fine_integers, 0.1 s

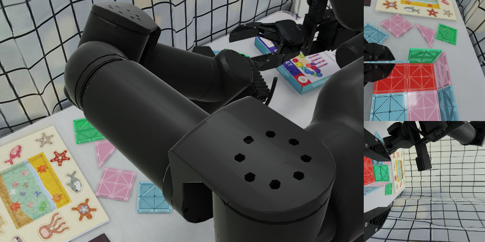R 474 -156 183, 27 96 0, 96 -27 0, 87. L 401 42 64, 35 38 -86, -1 -91 -41, 6. Camera -108 381 872, 53 -36 -77, -56 -83 0
47355,-15638,18261,-14056,-10745,-14077,8741,40127,4202,6421,-26819,1197,-4793,612

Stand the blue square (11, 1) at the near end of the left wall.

47349,-15619,18254,-14051,-10749,-14090,8818,40069,4948,6655,-28105,920,-4975,0
